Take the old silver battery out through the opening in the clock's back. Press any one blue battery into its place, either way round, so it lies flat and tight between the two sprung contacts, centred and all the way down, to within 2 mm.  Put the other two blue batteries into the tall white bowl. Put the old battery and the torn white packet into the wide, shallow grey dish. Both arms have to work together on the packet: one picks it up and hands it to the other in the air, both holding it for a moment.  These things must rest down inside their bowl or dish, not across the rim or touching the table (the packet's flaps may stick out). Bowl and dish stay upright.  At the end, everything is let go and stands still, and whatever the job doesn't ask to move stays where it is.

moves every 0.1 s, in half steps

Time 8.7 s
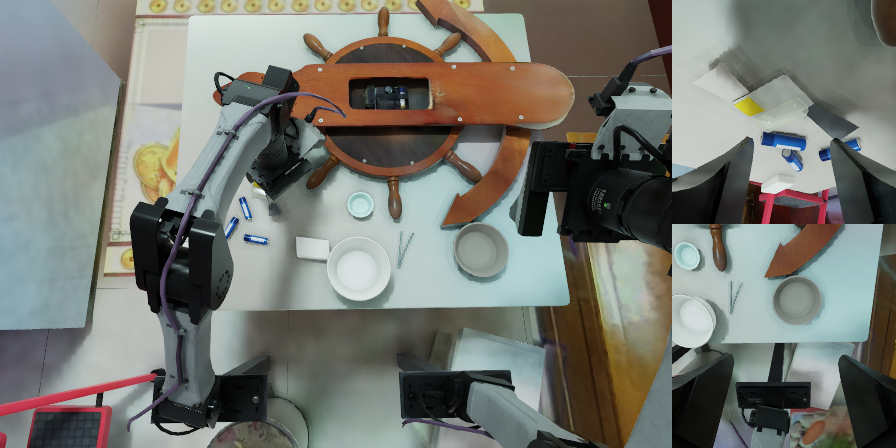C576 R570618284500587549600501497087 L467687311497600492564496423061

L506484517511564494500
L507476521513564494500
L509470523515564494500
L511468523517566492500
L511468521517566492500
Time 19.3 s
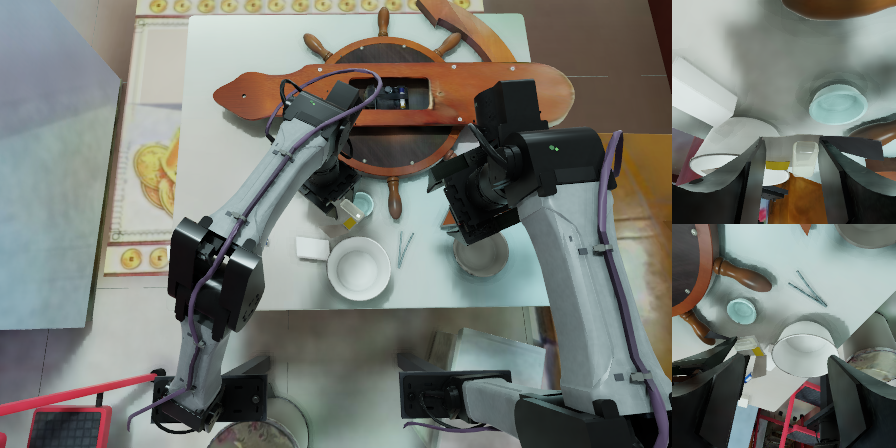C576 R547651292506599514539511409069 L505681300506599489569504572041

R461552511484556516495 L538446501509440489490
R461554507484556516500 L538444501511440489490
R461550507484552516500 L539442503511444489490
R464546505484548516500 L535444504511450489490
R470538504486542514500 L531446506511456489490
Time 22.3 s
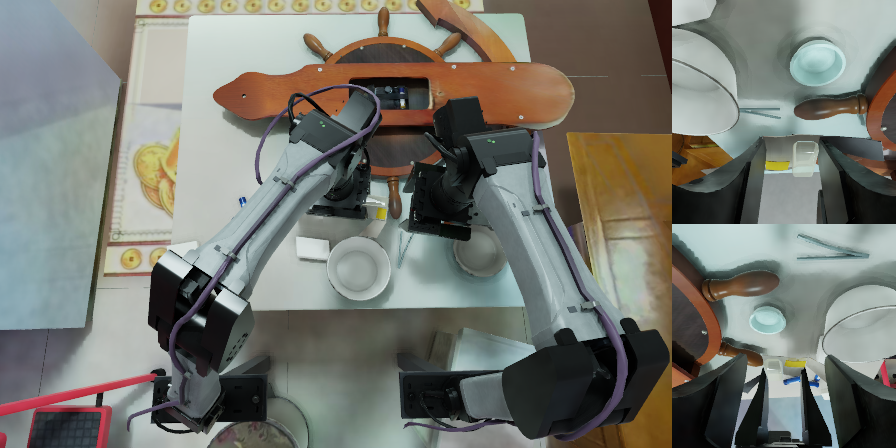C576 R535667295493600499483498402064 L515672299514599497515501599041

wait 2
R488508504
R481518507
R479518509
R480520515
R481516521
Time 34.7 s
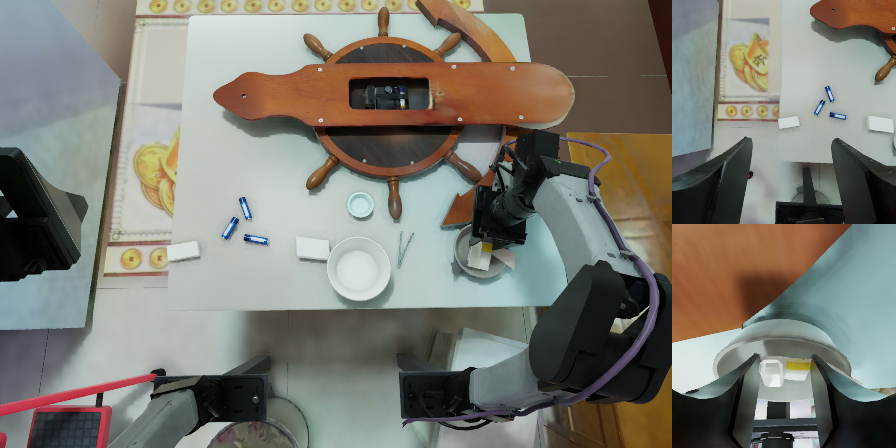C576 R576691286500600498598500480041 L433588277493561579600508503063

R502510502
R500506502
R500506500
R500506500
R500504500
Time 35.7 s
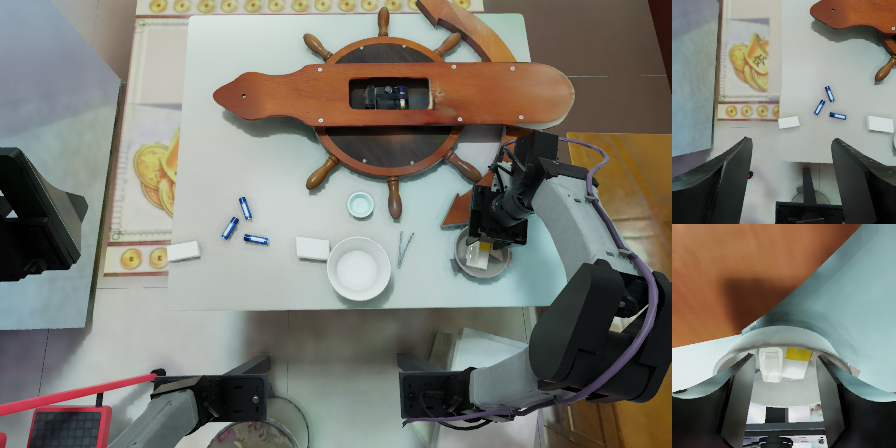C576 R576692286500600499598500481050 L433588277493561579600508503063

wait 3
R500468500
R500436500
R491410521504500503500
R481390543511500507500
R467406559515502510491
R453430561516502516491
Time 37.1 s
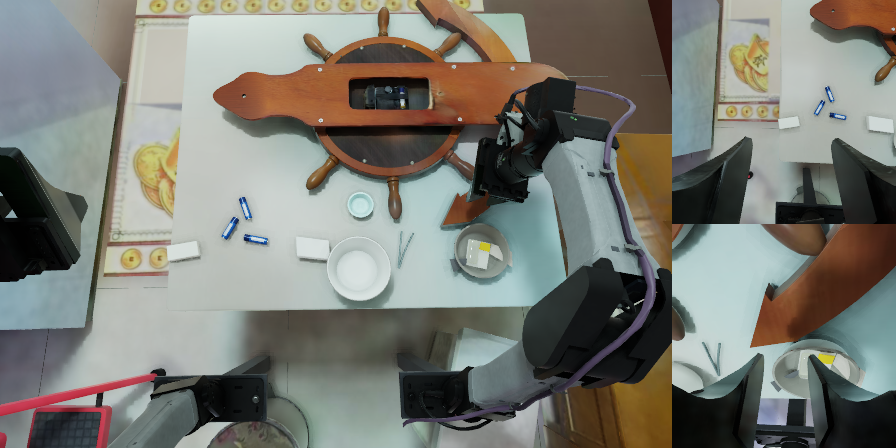C576 R571677305493599515598510481036 L433588277493561579600508503063

R452472567518504518500
R453470573520504517495
R450470581522504517495
R447466600527504519500
R453470585524502517500
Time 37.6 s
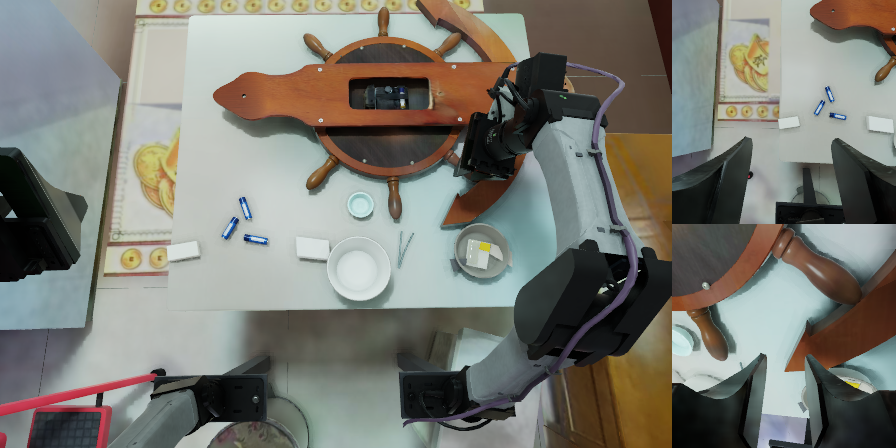C576 R563674319485596524596520481031 L433588277493561579600508503063

R453468585524502517500
R451466589527504519500
R445462604531504520500
R451466587526502517500
R451464589526502517494
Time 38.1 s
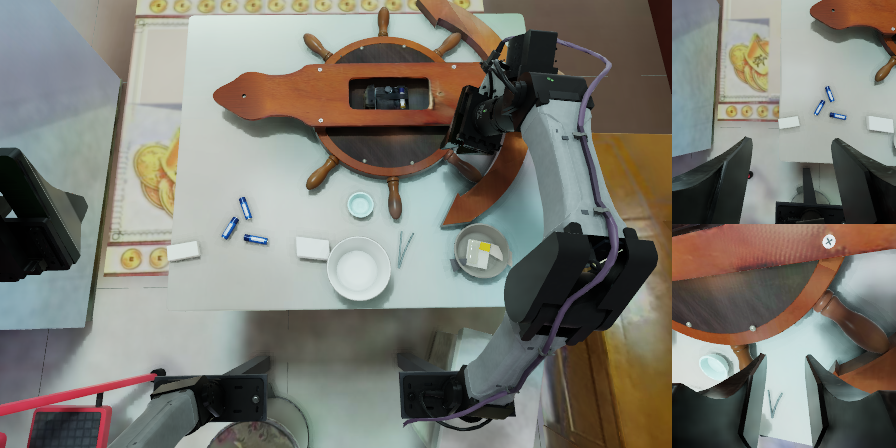C576 R558673330479592533594528482031 L433588277493561579600508503063

R450462593527502519494
R445458604531502520500
R451462587526500517500
R449462585526500517500
R448460594529502518500
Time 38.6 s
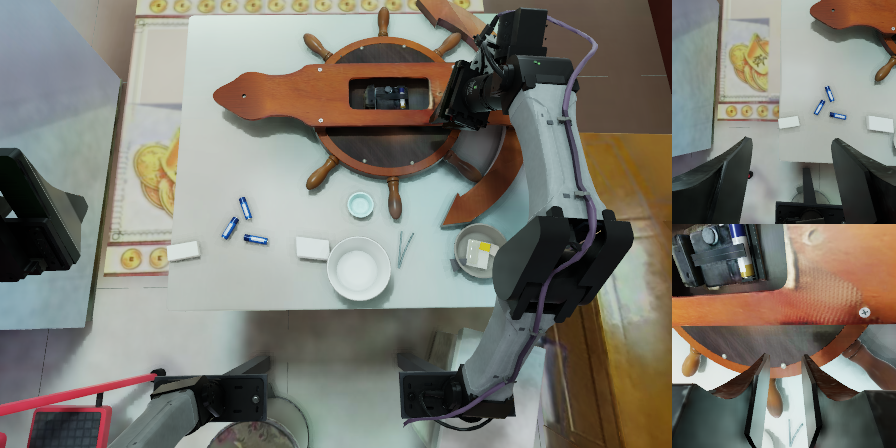C576 R552670344474587542592535483026 L433588277493561579600508503063

R445458602531502520500
R449462585527500519500
R453476575529500518500
R456486566529500518500
R460494564529500518500
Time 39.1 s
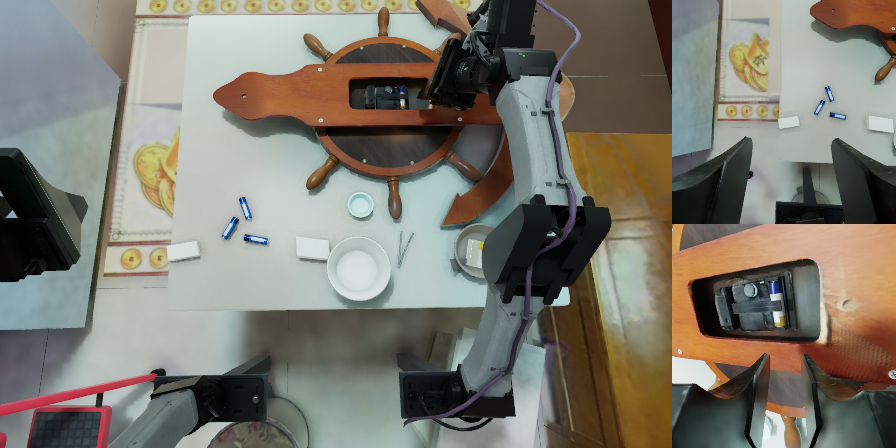C576 R547670357469579553589544486026 L433588277493561579600508503063

R461498558527500519500
R466504547524498515500
R469504538522498513500
R472500532520496512500
R474492532520496512500
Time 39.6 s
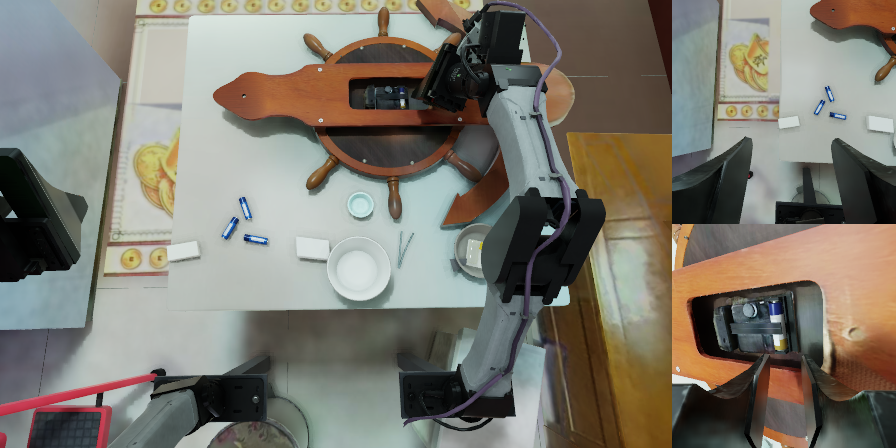C576 R545675360466574558586549488026 L433588277493561579600508503063

R474486530522496511500
R475488527520496512500
R477488525519498510500
R479472527519498510500
R479466525519496508500
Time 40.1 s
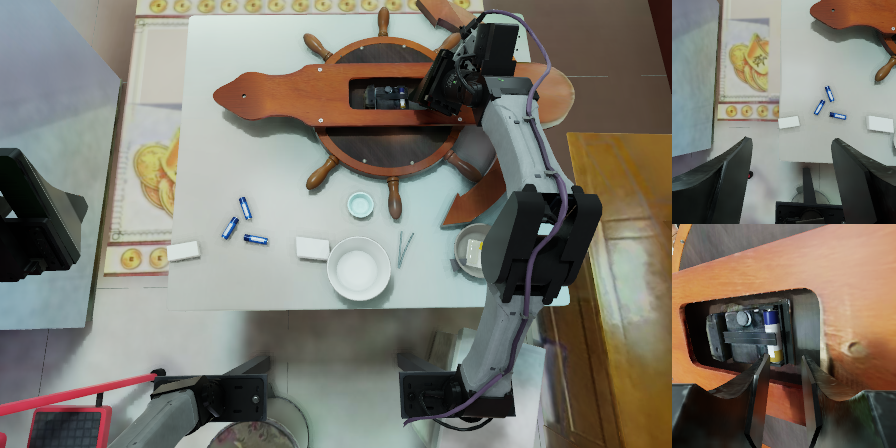C576 R544679362465572560585551489026 L433588277493561579600508503063

R481464521515496508500
R480464519515496506500
R480464519513496506500
R480464519513496506500
R482466516513496506500
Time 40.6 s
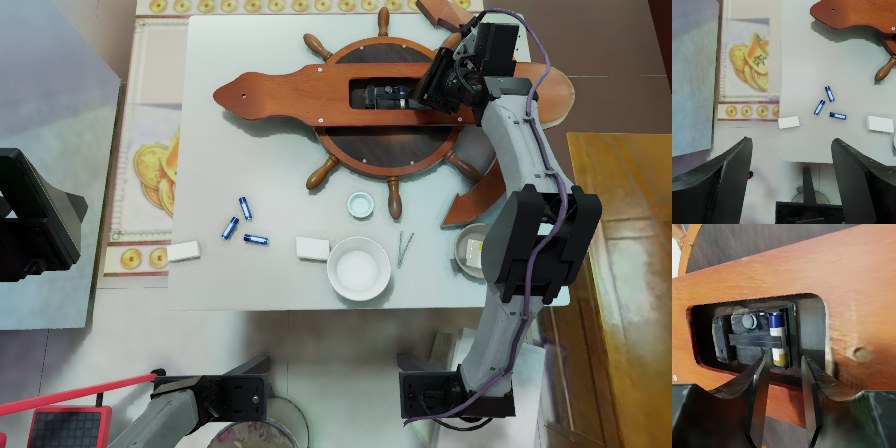C576 R543678363463570562584553491026 L433588277493561579600508503063

R486470514511498505500
R491474511508498503500
R497480506
R501484504
R503484504
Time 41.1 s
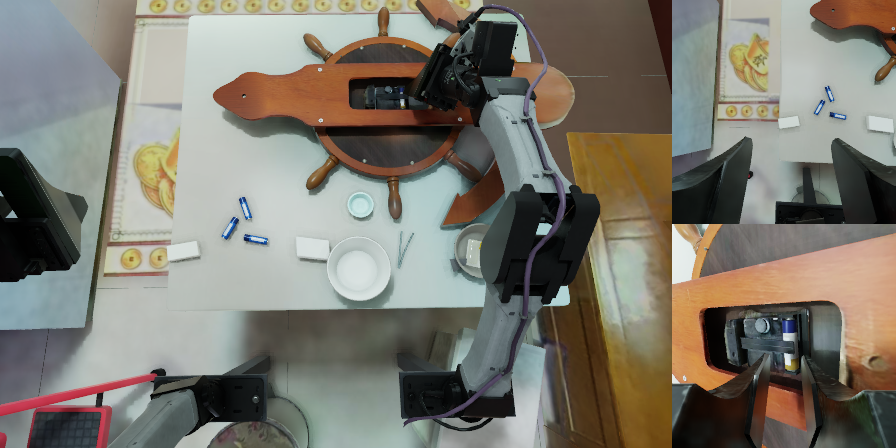C576 R542677364461567563583555493026 L433588277493561579600508503063

R503484504
R503486504
R503486504
R502488502
R502492500
R502494500
R502494500
R502494500
R502494500
R502494500
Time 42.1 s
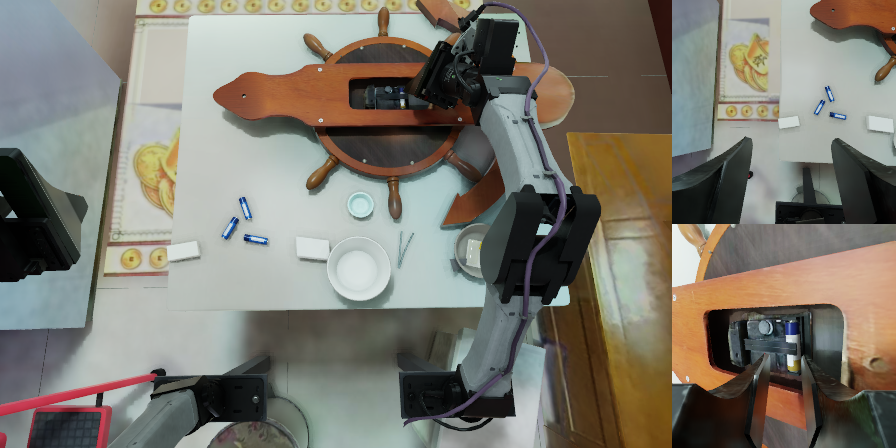C576 R542676364461566564583555494026 L433588277493561579600508503063

hold
hold
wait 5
R500504498
R495508505498496498494
R487512512498492498494
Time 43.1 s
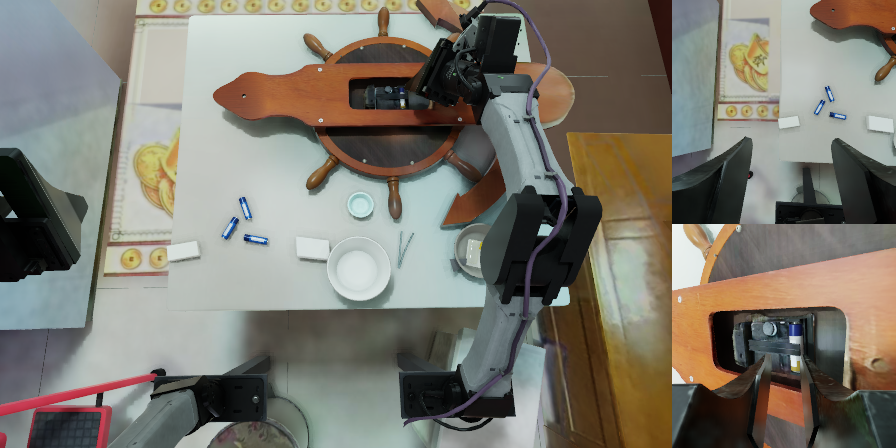C576 R542672366461565566583555495022 L433588277493561579600508503063

R486526514498490498500
R482562504492488499500
R483602490482490500500
R486620486480492501500
R488608485480494501500
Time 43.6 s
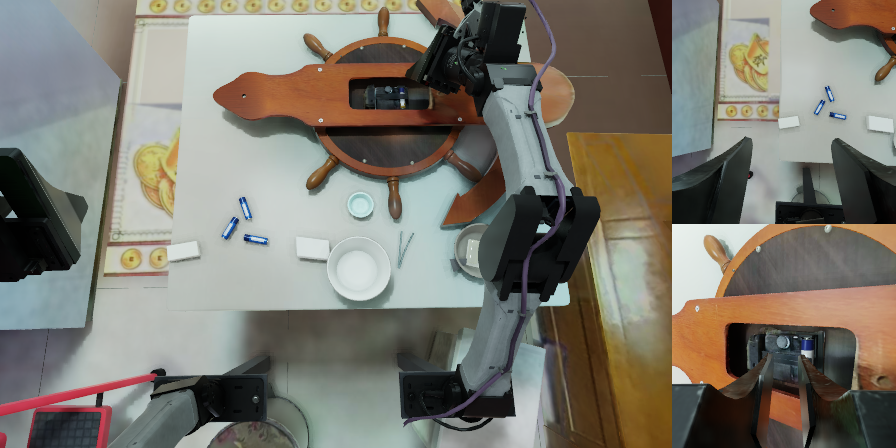C576 R541669369460562568584555500020 L433588277493561579600508503063

R488600485484494500500
R490602487484494500500
R488602487484494500500
R488604487486494500500
R488606487486494500500
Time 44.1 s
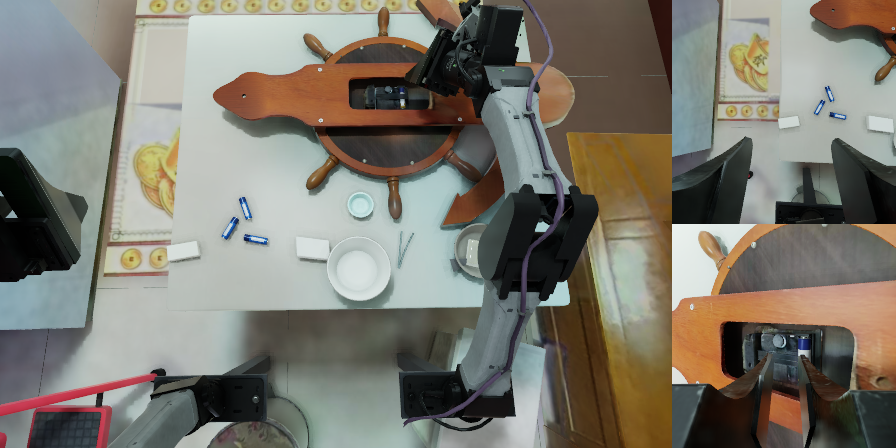C576 R541671368460563567584555499020 L433588277493561579600508503063

R490606487486494500500
R489602489488494500500
R489598489488494500500
R489594489488494500500
R489590489488494500500
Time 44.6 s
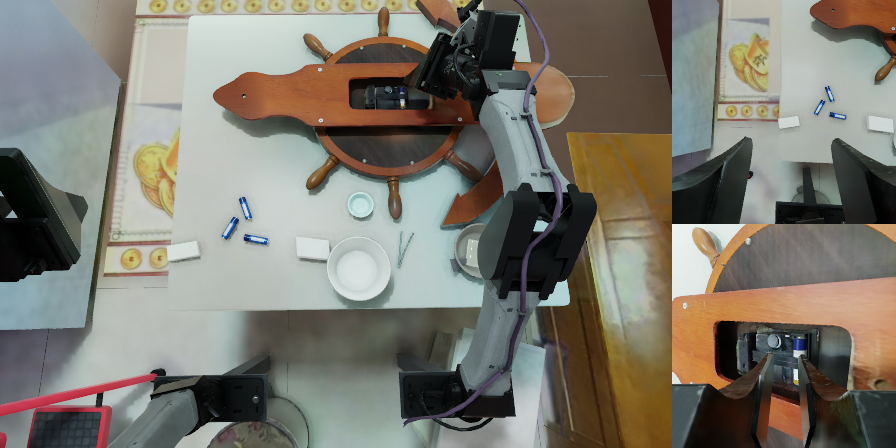C576 R541673368460563567584554499020 L433588277493561579600508503063

R488590487486494500500
R490592487486494500500
R492584487486496500500
R494558489490498501500
R497522496
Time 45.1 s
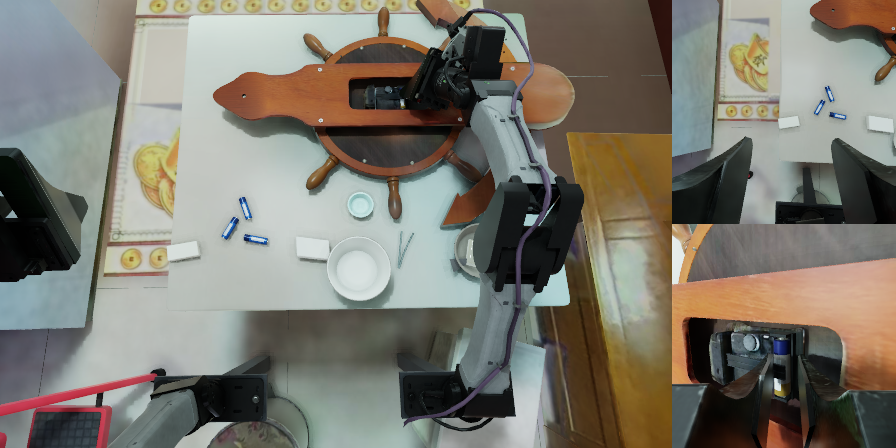C576 R540683367458566563584554499020 L433588277493561579600508503063

R499506496
R499506496
R499506494
R499506494
R499506494
R499506494
R499506494
R499506494
R499506494
R499506494
R499506492496498501492
R498508488496498501492
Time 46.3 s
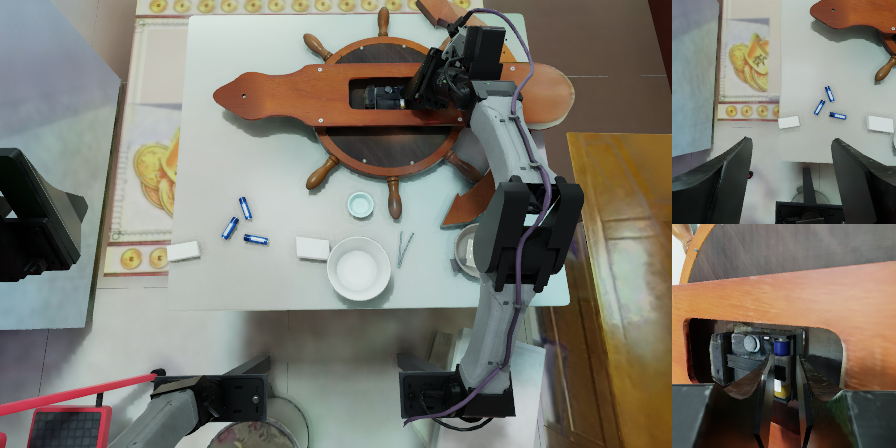C576 R540683367458565563584554499017 L433588277493561579600508503063

R498506488496500486495
R496506488497500474500
R496504488497500460500
R494502489495500450500
R496500488495500444506
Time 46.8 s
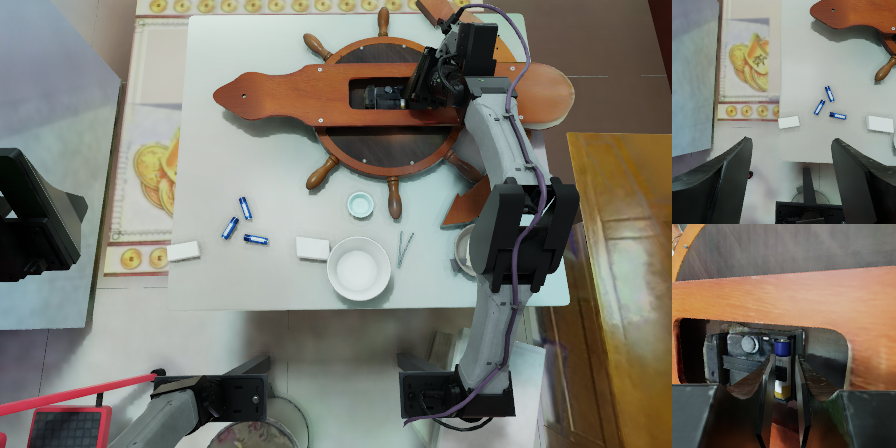C576 R539683367466570563590543501016 L433588277493561579600508503063

R496500488497502444500
R498502488497502458500
R500504488496502472500
R500504488495502480490
R500504488494502487488
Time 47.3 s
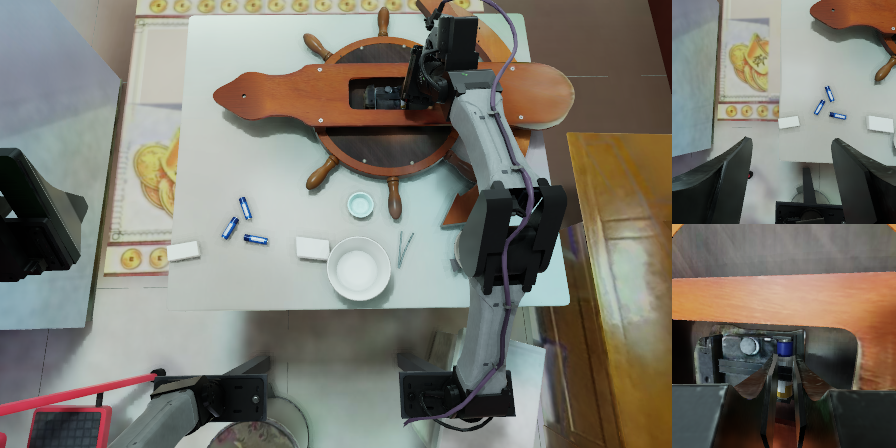C576 R539683368478574564596528501012 L433588277493561579600508503063

R500504488494502489489
R500504488495500491489
R498504486495500491489
R498504486495500491490
R500504488495502491490
R500504486495502491490
R500504486495500491490
R500504486495500491490
R498504486495500491490
R500504488495502491490
R498504486495502491490
R498504486495500491490
R500504486495502491490
R499500494495502491490
R500496502495502491490
R501488504495500491490
R501480506495502493490
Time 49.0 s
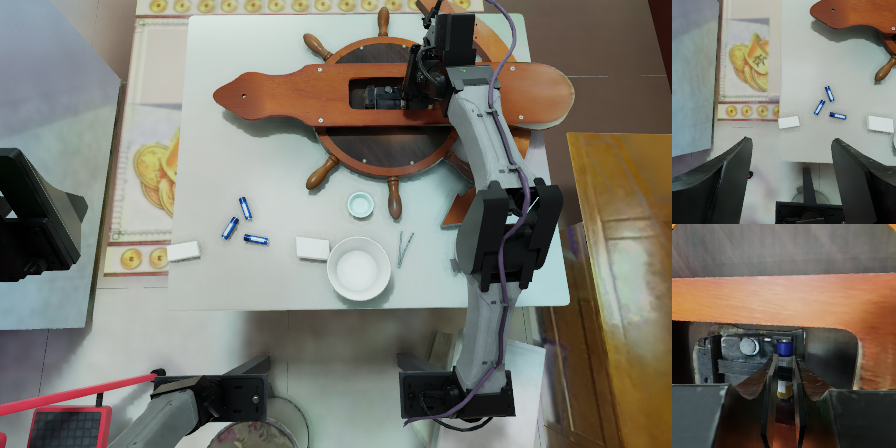C576 R539683368480576562597525501012 L433588277493561579600508503063

R501472510499502492490
R502464512501502494490
R502444512503502494490
R502422512505502495490
R502398512507502495490
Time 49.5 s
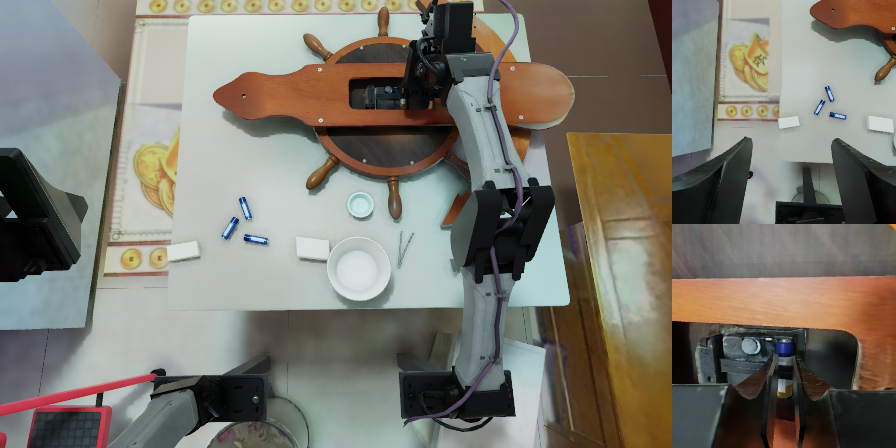C576 R539680368480579558597524500012 L433588277493561579600508503063

R501380510510502497490
R505408507510504497490
R509458491
R512498482491504495490
R512496486493504495490
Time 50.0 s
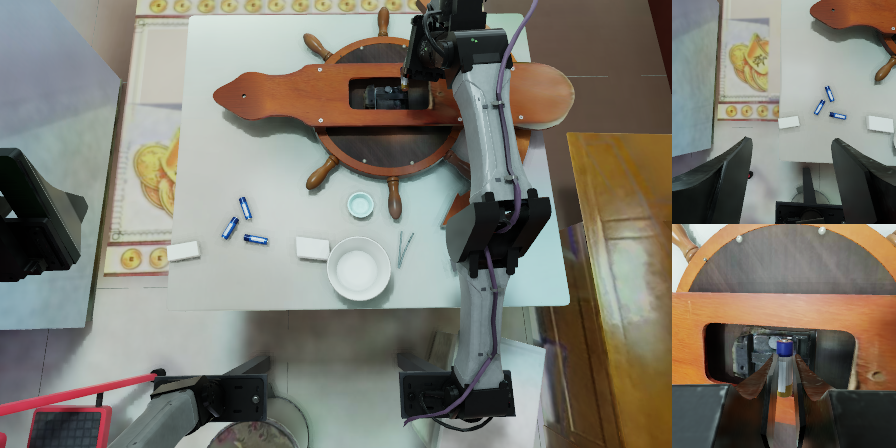C576 R537668370480576562597524502012 L433588277493561579600508503063

R511490494499504496490
R510482499501504496490
R510478503504504497490
R509470507508504497490
R507482507506502497490
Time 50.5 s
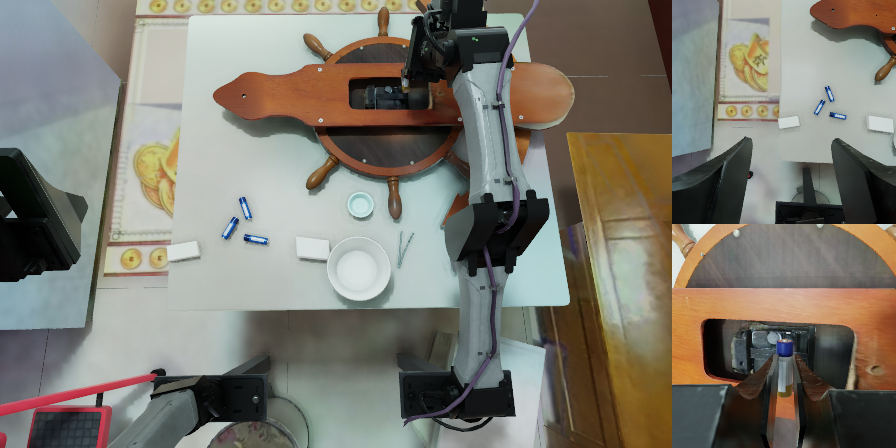C576 R538668369481577561597524501012 L433588277493561579600508503063

R504492503
R503490504
R502490502
R500492502
hold
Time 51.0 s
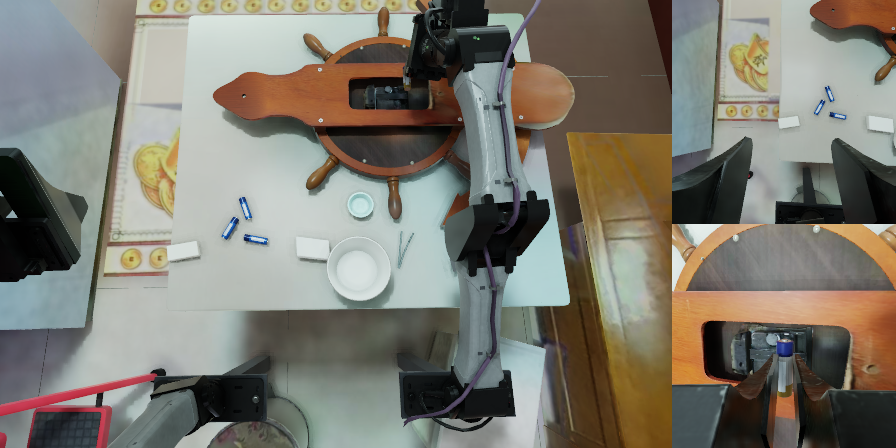C576 R538667369482577562597523501012 L433588277493561579600508503063

hold
R510500472500502500506
R523498445
R531482427506504499500
R532428453526506501500
R539424457528506500500
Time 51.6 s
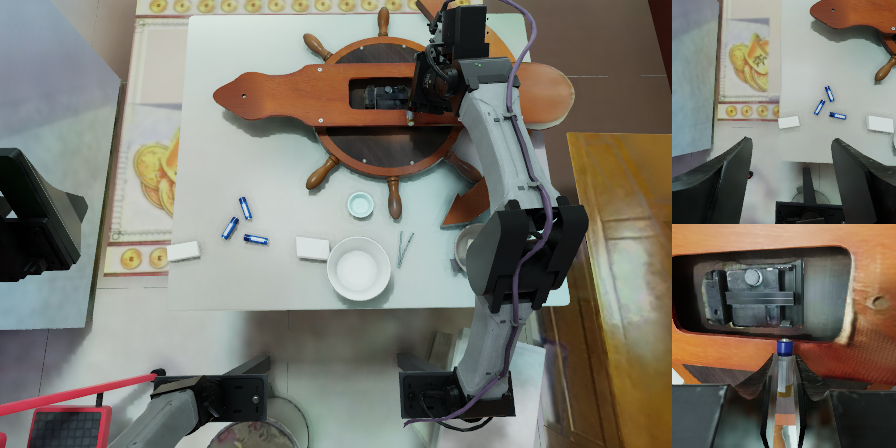C576 R541673353483583553598522497012 L433588277493561579600508503063

R541436458526506501500
R542450452522506499500
R539456446520506499500
R537458445520506499500
R539456442520506499500
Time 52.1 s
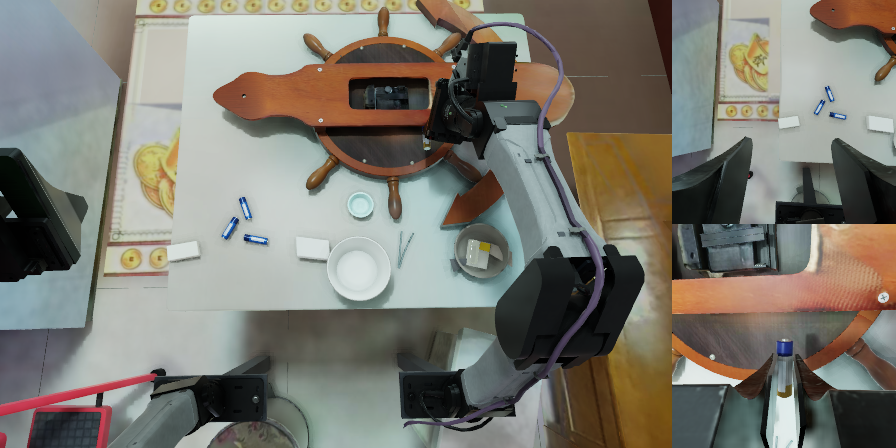C576 R547670339485582556598521494012 L433588277493561579600508503063

R539454442520506497500
R539458440518506498500
R538462438518504498500
R540468434516504498500
R538470435514504498500
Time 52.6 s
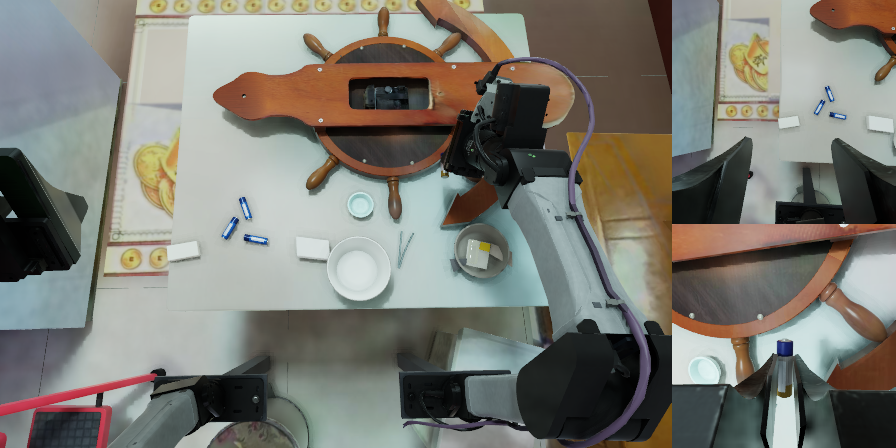C576 R554667323489580559598520491012 L433588277493561579600508503063

R536470433514504498500
R535472431514504498500
R533476429514502498500
R533478429512502498500
R531480427510500501500
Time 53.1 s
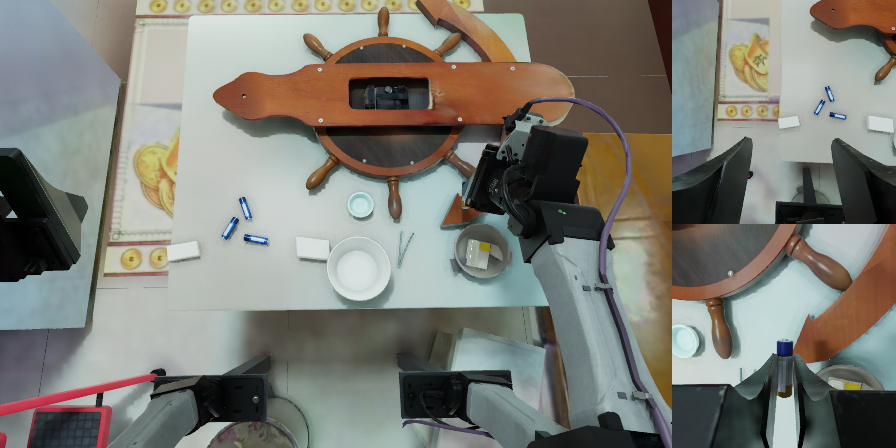C576 R563664306495578562597518486012 L433588277493561579600508503063

R526484424508500501500
R524498418506500501500
R521512411
R517520413501500504500
R509534432
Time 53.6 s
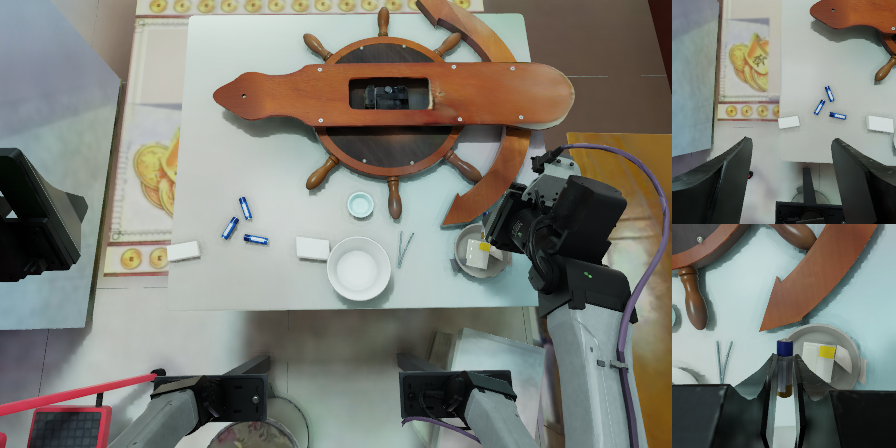C576 R570663293498576565597517483012 L433588277493561579600508503063

R502544451501498504500
R494552471
R494544489
R497526506512498500500
R500508514514498500500
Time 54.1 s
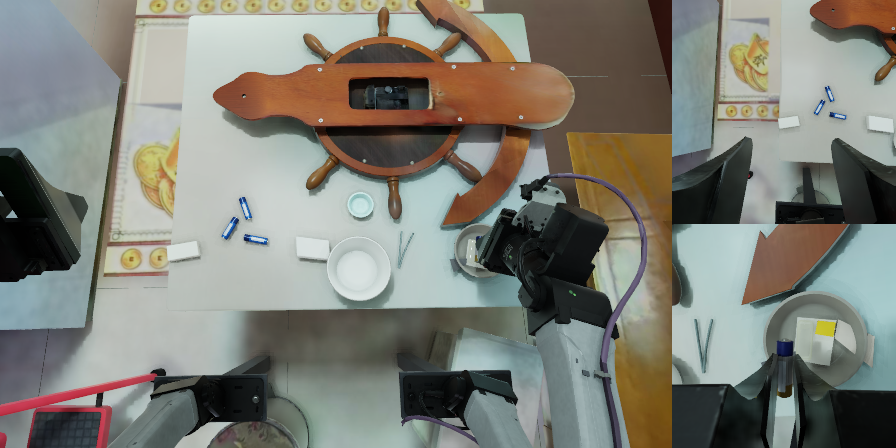C576 R570674284498579561597517481012 L433588277493561579600508503063

R500506516514498500500
R500508514514498500500
R499514510510500501500
R499516508508500501500
R499514510510500501500
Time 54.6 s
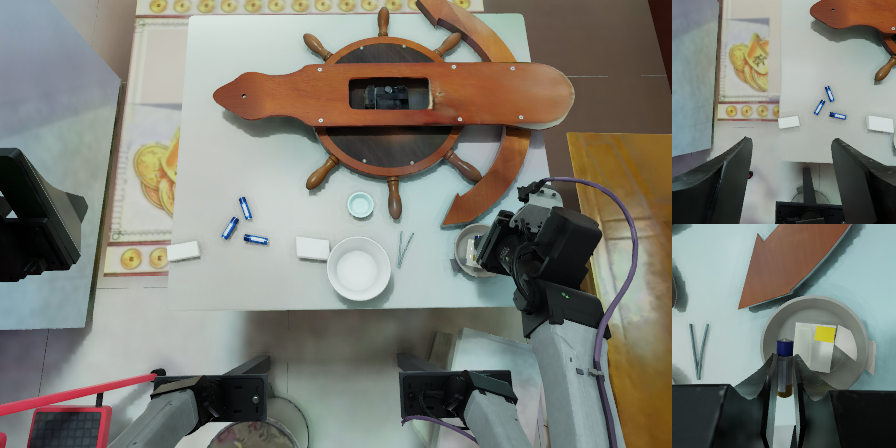C576 R571676285498578563597517482012 L433588277493561579600508503063

R499518510508500501500
R499516508506500501500
R499510510506500501500
R499504508506500501500
R499504506506500501500
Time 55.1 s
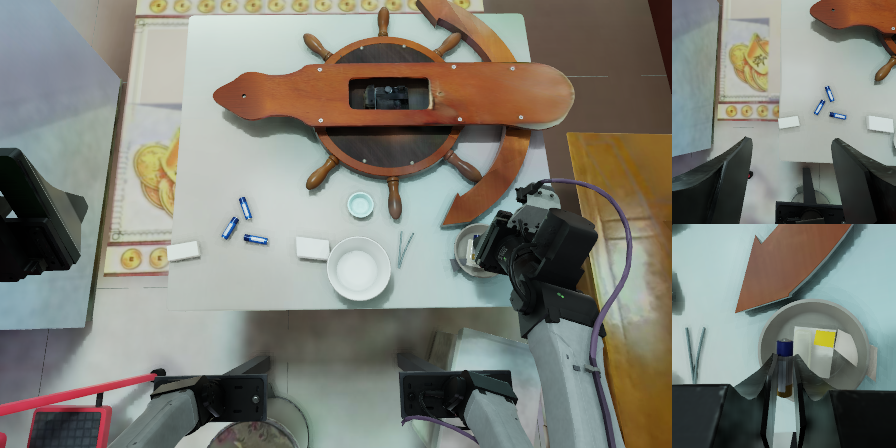C576 R571678285499577564597517482012 L433588277493561579600508503063

R499506504
R497506504
R497502504
R499498506
R499498504
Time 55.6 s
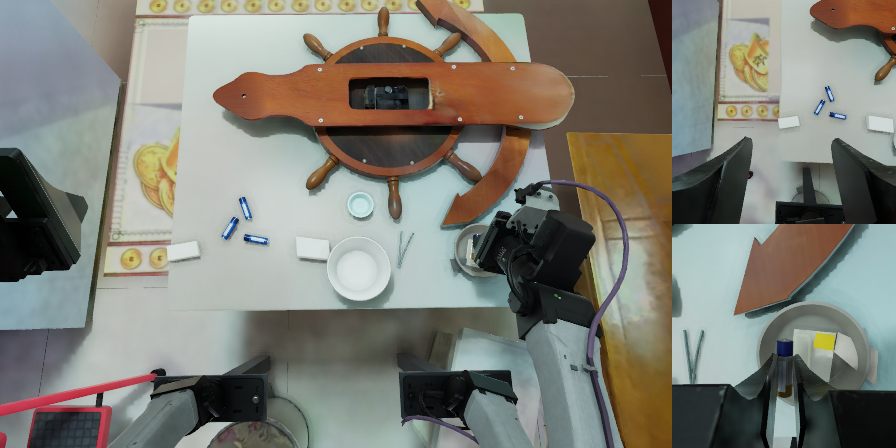C576 R571679286499576565597517482012 L433588277493561579600508503063

hold
hold
hold
hold
hold
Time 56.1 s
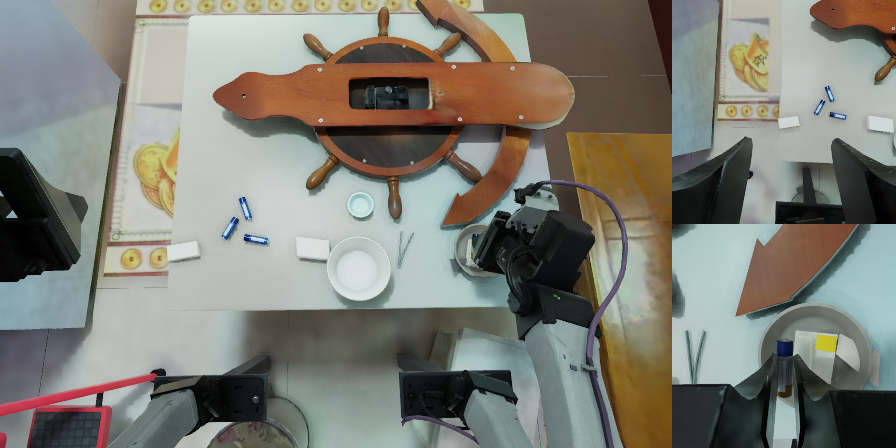C576 R571679286498575566597517483012 L433588277493561579600508503063

hold
hold
R500514500
R498526500
R498532500
R498530502
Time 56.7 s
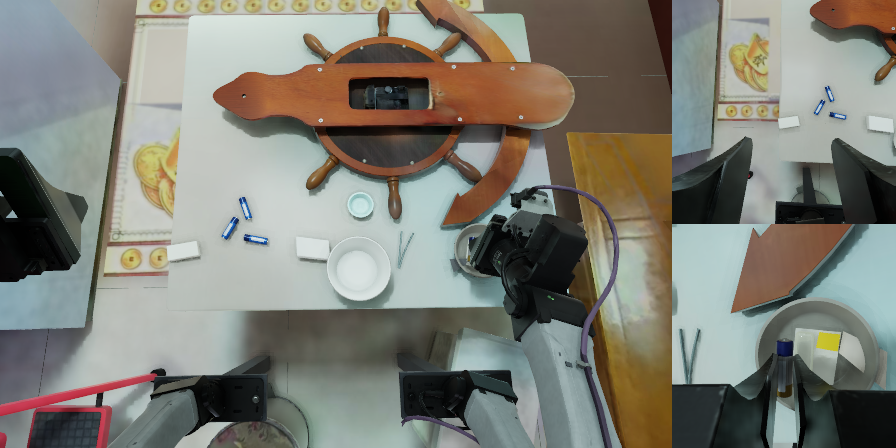C576 R570683285498576565597518482012 L433588277493561579600508503063

R499522508
R501512510
R501512508
R501514506
R501520504
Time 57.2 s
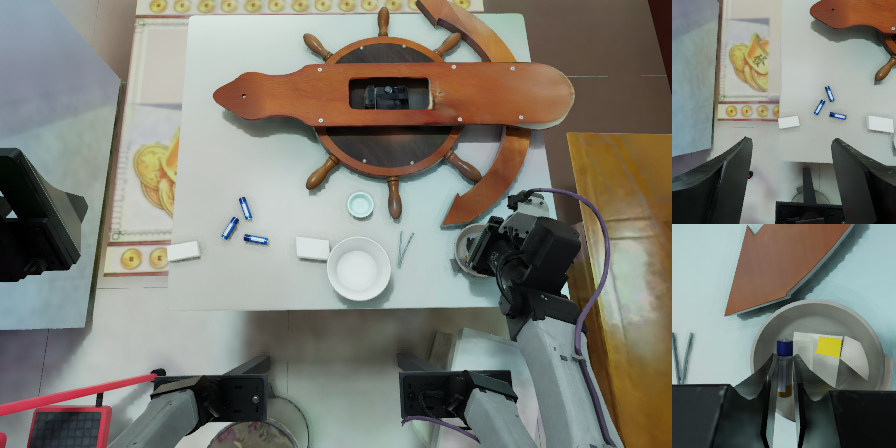C576 R570686285498575566597518482012 L433588277493561579600508503063

R501518504
R501512504
R501504504
R501504504
R500504502
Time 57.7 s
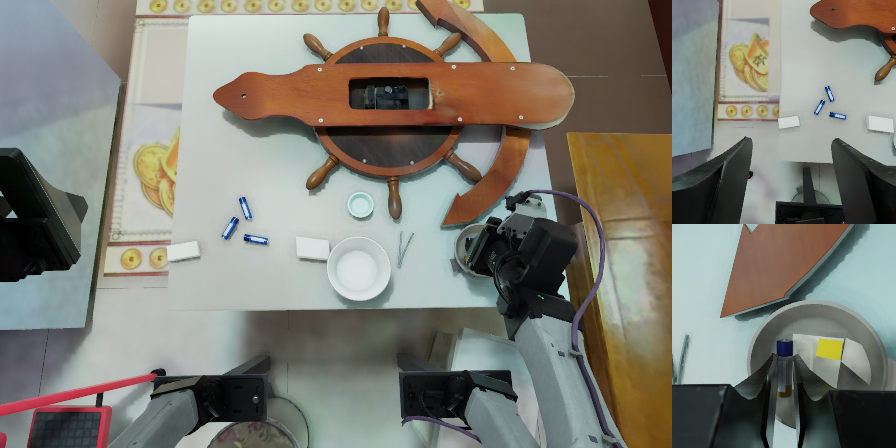C576 R570687286498575566597518482012 L433588277493561579600508503063

R500504502
R500504500
R500504500498500498514
R500502500498500498509
R500502498500500500506
